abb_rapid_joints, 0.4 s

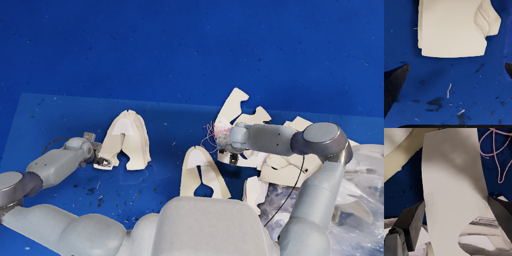R joints 14 66 -102 79 56 -41 -19, 402 -157 100, -4 -4 -100, 99 -13 -3, 72. L joints 21 -22 62 -75 -92 39 -7, 323 476 75, 1 0 -100, -7 -100 0, 100. Camera 61 27 1447, 33 2 -94, 7 -100 1
T_ROB_R: MoveAbsJ [13.8,65.8,-102.1,78.9,55.6,-40.5,-19.3], vmax, fine, tool0;
T_ROB_R: g_MoveTo 71.8;
T_ROB_L: MoveAbsJ [21.1,-22.4,61.5,-75.3,-92.4,39.0,-7.3], vmax, fine, tool0;
T_ROB_L: g_MoveTo 100.1;

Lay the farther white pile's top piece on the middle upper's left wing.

T_ROB_R: MoveAbsJ [12.9,72.3,-103.4,84.1,102.7,-40.0,17.1], vmax, fine, tool0;
T_ROB_R: g_MoveTo 65.9;
T_ROB_L: g_MoveTo 101.4;
